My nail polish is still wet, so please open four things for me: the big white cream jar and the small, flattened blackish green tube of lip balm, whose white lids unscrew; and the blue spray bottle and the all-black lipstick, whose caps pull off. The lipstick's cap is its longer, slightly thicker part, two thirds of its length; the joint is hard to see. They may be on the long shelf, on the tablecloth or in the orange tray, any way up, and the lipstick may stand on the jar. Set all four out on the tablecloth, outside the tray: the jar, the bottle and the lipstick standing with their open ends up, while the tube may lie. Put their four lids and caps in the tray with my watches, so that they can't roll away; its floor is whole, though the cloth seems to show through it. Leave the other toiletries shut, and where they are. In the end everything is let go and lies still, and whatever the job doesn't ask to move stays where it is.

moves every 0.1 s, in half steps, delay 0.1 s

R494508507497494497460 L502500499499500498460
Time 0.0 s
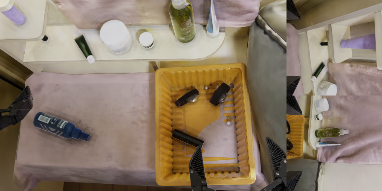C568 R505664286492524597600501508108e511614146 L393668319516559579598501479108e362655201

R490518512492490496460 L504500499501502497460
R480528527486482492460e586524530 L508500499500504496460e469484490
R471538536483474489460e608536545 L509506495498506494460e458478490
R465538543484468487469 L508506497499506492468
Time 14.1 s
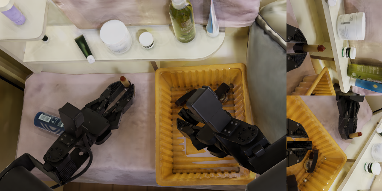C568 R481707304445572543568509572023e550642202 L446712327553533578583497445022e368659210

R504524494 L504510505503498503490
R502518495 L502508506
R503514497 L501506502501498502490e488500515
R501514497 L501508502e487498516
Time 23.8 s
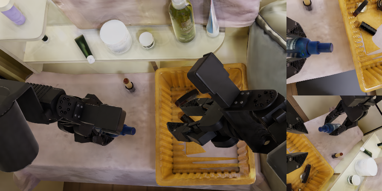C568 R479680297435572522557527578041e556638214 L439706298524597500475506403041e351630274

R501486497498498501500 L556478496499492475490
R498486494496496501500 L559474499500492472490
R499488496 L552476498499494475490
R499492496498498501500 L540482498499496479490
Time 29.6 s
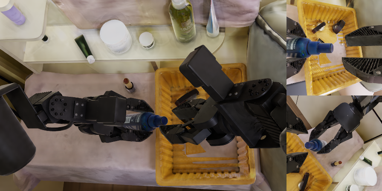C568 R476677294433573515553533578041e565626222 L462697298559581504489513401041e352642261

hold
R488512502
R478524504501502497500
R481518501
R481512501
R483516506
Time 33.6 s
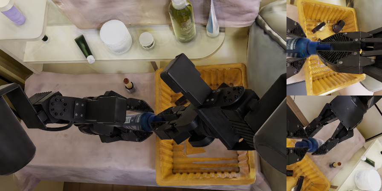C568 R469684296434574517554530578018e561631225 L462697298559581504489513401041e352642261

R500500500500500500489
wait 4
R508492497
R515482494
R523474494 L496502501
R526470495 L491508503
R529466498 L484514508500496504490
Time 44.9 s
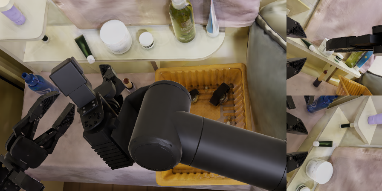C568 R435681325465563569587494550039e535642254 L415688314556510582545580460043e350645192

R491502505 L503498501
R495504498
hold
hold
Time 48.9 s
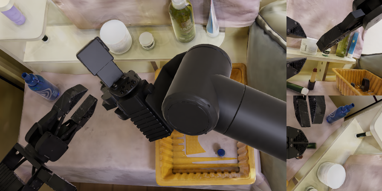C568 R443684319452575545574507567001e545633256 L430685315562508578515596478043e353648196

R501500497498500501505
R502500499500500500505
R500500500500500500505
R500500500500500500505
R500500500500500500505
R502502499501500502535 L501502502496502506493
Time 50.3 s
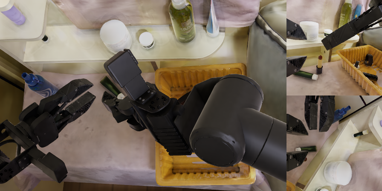C568 R446686316442565549575519563035e554633243 L430688318560547565482587453036e348648204

R520516478500506517500 L506496515479510525500
R517512477499506520500 L506500517479508525500
R517512477498508518500 L508500516479510525500
R517512477498508518500 L510504516479510525500
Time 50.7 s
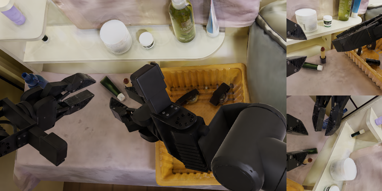C568 R449688312436557552574529560035e559631233 L430690320552568551463572441036e349651216

R514510476501506519500 L507506519480508527500
R517510477500506517500 L508510516480508527500
R516510475498506518500 L508512516480510527500
R516508475498506518500 L510516516479510525500
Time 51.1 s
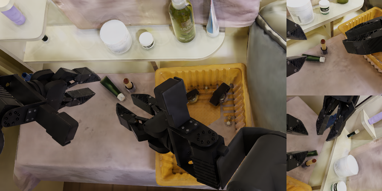C568 R451688309431547555572539557035e562630225 L430693322539585535446552434036e353654232

R516510475498508518500 L511518517477510525500
R513508476499506515500 L512518515479508525500
R511508477498504511500 L509514514482508521500
R509506484499504509500 L507512508487506516500e513482559
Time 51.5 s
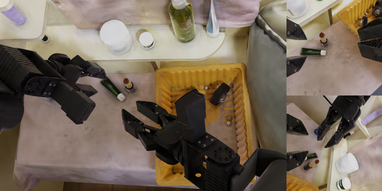C568 R454688305428538558569547554035e563629220 L431697324524595519435531431036e361654248

R506506487498502507500e497504480 L505510509488504515500e507478553
R504506488498502505500 L500512506488506515500
R504502494500502504500 L507510506488506513500
R502500495501502504500 L504508505492504512500
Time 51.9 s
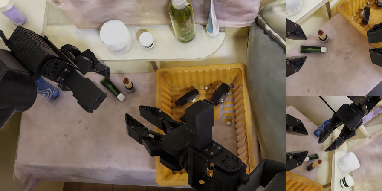C568 R455688303427535559568551553035e563629217 L432699325515598509430517431036e364650258

R503500497501502504500 L506506504493504509500e502480535
R500502496 L503508501493504509500e496476536
L498502505498502505500
hold
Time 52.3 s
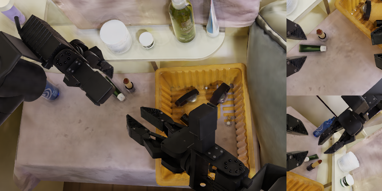C568 R456688302427533560567552553035e563629216 L433701326509600504427509432036e365647264

hold
hold
hold
L502516499
L504530500
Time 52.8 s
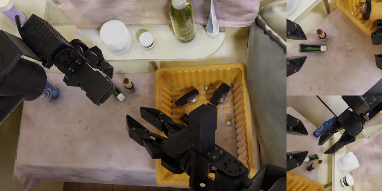C568 R456688302427533560567552553035e563629215 L433701326509600504427509432036e365647264

L504554499501500504500
L506568498e503498503
L506560493e498494507
L497542499
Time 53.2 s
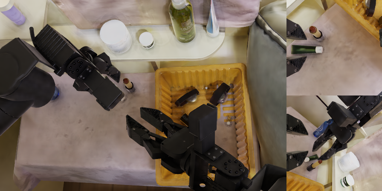C568 R456688302427533560567552553035e563629215 L434711327508600505427510432036e366648264

L501526502
L502520499
L502516499
L500516500
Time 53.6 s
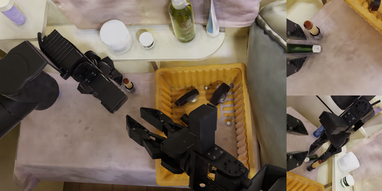C568 R456688302427533560567552553035e563629215 L434717327507600505427509432036e366647265

L501510497501500502471
L501504497501500502471
L503502497500500500478e498496505
L500504496498500501489e496494506
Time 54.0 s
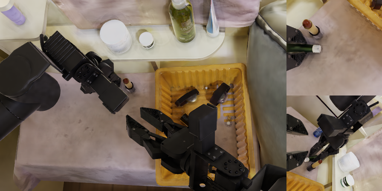C568 R456688302427533560567552553035e563629215 L434718327507600506428509432018e367648265

L499504496498502501489
L499504498500500500489
R503500501 L499490498
L499476498
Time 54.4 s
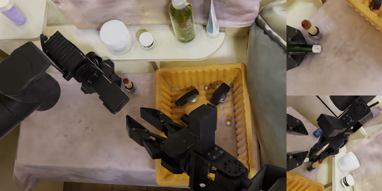C568 R456688302427533560567552553035e563629215 L434718327507600506427509432018e366647265

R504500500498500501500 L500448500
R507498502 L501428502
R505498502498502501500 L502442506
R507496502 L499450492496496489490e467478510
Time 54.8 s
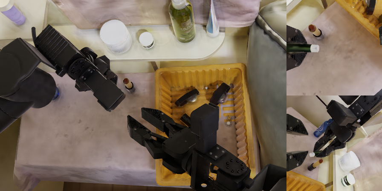C568 R456689302427533560567553552035e563628215 L434709326507600505427508432014e364646266

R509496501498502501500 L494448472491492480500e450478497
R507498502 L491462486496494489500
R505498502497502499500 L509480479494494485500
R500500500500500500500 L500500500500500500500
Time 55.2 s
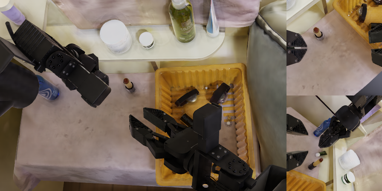C568 R457688302428534560567554550035e564628215 L434701322517599501432512428004e358643265

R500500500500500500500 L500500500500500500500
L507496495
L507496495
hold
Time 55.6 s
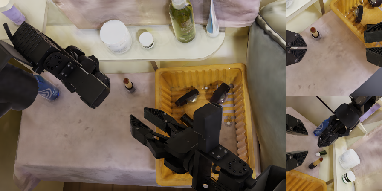C568 R458689302428534560568554550035e564628215 L434701322518598500432513428004e358644265

hold
L499500503503504503535
L498500505507506508535
L493504509513512517527
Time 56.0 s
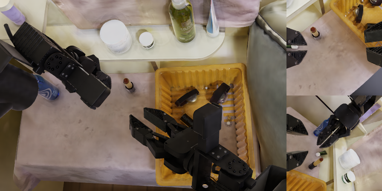C568 R457689302428534560568554550035e564628215 L434701322516599502431513429020e358643265

L492508512516518522510e499478526
L492508512520520525500e498474530
L484508514520518527500
L487508511518520525500
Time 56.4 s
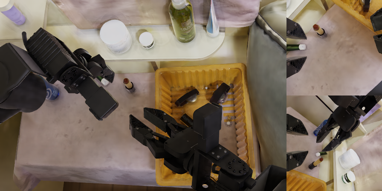C568 R457688302428534560568554550035e564628215 L432702325501599513422509438038e358640269

L492510512518520525500
L490512512517518524500
L493514509513516519500e505484519
L493510509509510514500e502482518
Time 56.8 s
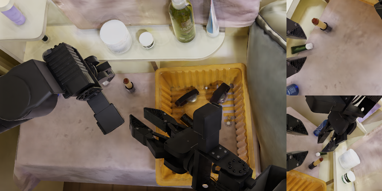C568 R457688302428534560568554550035e564628215 L430705327488596526413503450038e360639272

L495508510505504507500
L499510509
L501512508
L500512506
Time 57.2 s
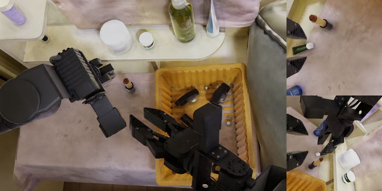C568 R457688302428534560568554550035e564628215 L429707329484594529412500452038e361637274

L500512504
L501506502e500490511
Le500488511
L497498503
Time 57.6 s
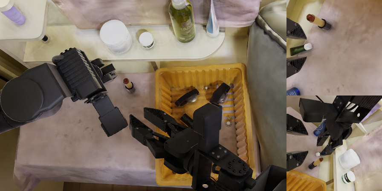C568 R458688302428534560568554550035e564628215 L429708329485594529412500453038e361637274

hold
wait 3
R510494503 L500512506503500501500
R519486506 L500524513
R529480509 L498532511
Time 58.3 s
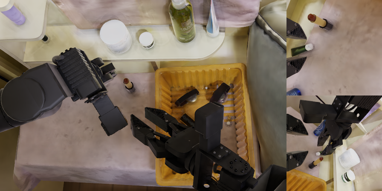C568 R459688302428535560568554549035e565626215 L429710331484594530412501453038e362636275

R533476509 L496532512
R535476508 L496526508
R533476509 L498520505
R527480509 L499518503
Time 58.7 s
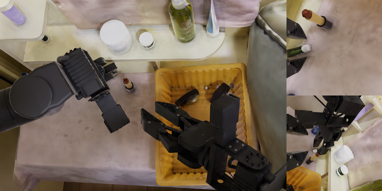C568 R465684304428535560568555549035e568620216 L428715333484594531412501452038e363637275

R524482506 L499516503
R512490504 L498510501498502501495e500494506
R503496501 L499504498498502501495e500494506
L497500503501500502492
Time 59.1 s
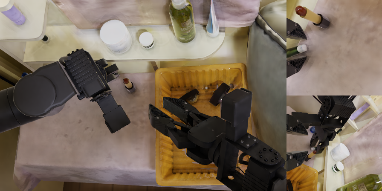C568 R469681305428535560568554550035e570615216 L428717333484594530412500453037e364637275

L498500501500500500492
L498500501500500500492
L500500500500500500492
L500500500500500500492
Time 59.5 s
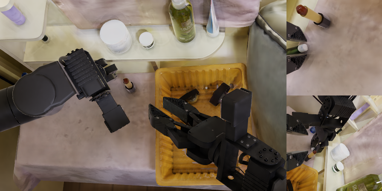C568 R469681305428535560568554550035e570615216 L428717333484594530412500453027e364637276

L500500500500500500492
L500500500500500500492
L500500500500500500492
L500500500500500500492
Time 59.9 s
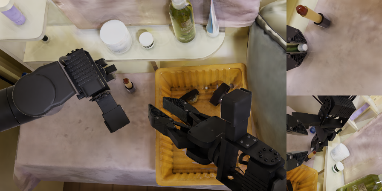C568 R469681305428534560568554550035e570615216 L428717333484594530412500453018e364637276

L500500500500500500493
L500500500500500500495
L500500500500500500495
L502496489500500500506
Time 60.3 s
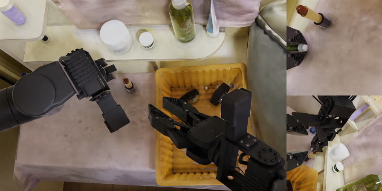C568 R469681305428534560568554550035e570615216 L428717333484594530412500453016e363637275

L504494477
L501498455500496500500
L493502441500492500500
L483506432498484501500
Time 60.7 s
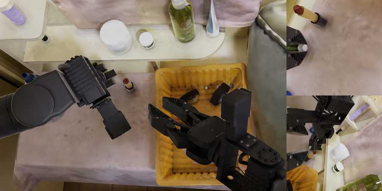C568 R469681305428534560568554550035e570615216 L428716328483594531413500451016e362638273

L474506435498474501500
L477506444497476499500
L484508451497482499500e491506486
L489506466500490500500e492498496
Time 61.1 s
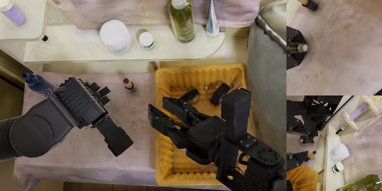C568 R469681305428534560568554550035e570615216 L424717317479594527422500438016e360642268

L497506474
L497504486500500500527
L497504492498500501527
L497502497500500500521
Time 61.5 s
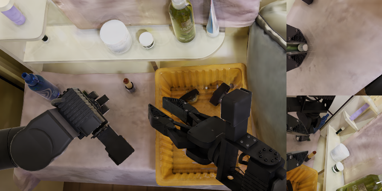C568 R469681305428534560568554550035e570615216 L423717313478594526423500436028e359642267

L499500498500500500508
hold
hold
hold
